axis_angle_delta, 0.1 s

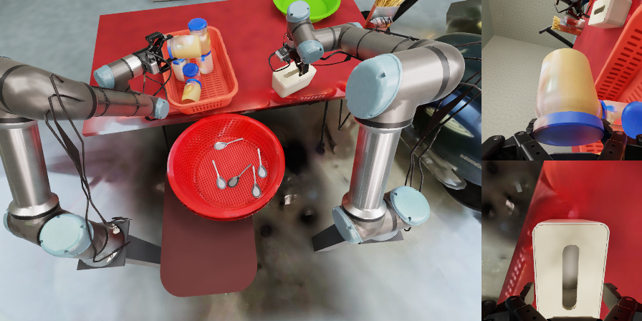R 673 -300 122, 19 -18 -97, 89 45 8, 88. L 708 212 248, 68 -71 -18, -25 0 -97, 79. Camera -154 3 928, 44 -2 -90, -8 -100 -1

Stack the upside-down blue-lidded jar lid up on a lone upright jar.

right position: -1.7 -2.5 0.2; rotation: -0.54 0.84 0.00 5.0
left position: 0.0 0.0 0.0; rotation: 0.40 0.86 -0.30 0.1; gripper: 3.8
